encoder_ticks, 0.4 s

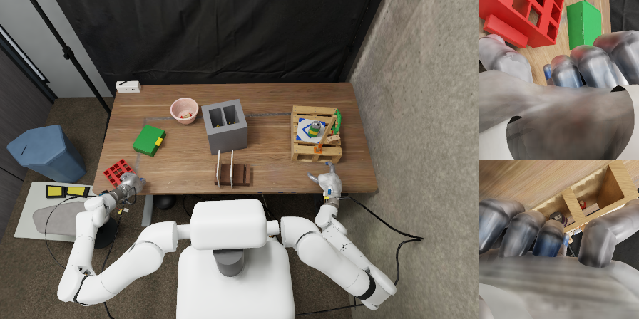R joints -114 -48 11 -119 10 -7 -42, 387 -424 90, 72 44 -53, -45 88 12, 95, tips -57 -118 216, -67 -232 217, -19 -163 137, 1 -167 131, 22 -172 125. L joints 106 53 -32 -106 119 -23 32, 381 489 60, 60 46 -65, 61 -79 1, 69, tips -50 125 216, -52 213 218, -11 152 136, 10 155 132, 31 158 127. Camera -188 -30 1350, 46 -1 -89, -4 -100 -1
746,1501,2176,699,2157,1973,1575,95,-57,-118,216,-67,-232,217,-19,-163,137,1,-167,131,22,-172,125,3252,2653,1685,841,3404,1790,2416,69,-50,125,216,-52,213,218,-11,152,136,10,155,132,31,158,127

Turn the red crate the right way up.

746,1501,2176,699,2157,1973,1575,95,-57,-118,216,-67,-232,217,-19,-163,137,1,-167,131,22,-172,125,3247,2647,1689,866,3411,1804,2424,72,-50,125,216,-52,213,218,-11,152,136,10,155,132,31,158,127
